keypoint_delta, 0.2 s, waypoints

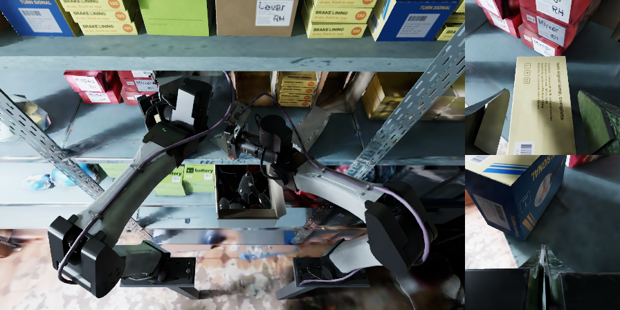R -46 623 432, -88 12 46, 47 2 88, 0. L -180 545 481, -57 23 79, 82 6 58, 82. Camera 679, 1 85 52, 100 -1 0

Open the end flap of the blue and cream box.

R500501501500498498500498498 L498490504505497503498507498
